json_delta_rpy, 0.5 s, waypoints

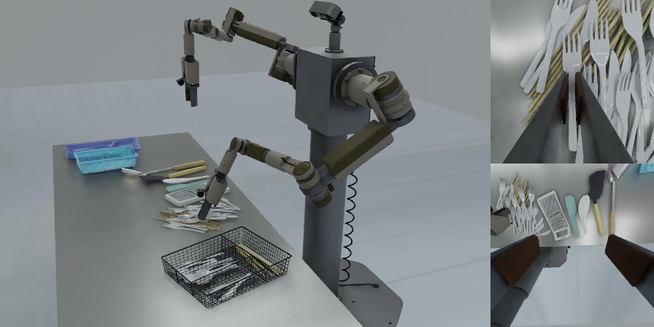R 426 -388 382, -1 -1 -100, -4 -100 1, 84. L 491 -34 32, 41 -10 -91, -23 -97 0, 7. Camera 952 1671 878, -33 -88 -34, -94 35 0

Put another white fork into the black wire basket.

{"right": {"rotation": {"roll": 0.0, "pitch": 0.1, "yaw": 0.0}}, "left": {"position": {"x": 0.7, "y": 0.0, "z": 46.6}, "rotation": {"roll": -0.2, "pitch": -0.3, "yaw": -0.1}, "grip": 0.06}}
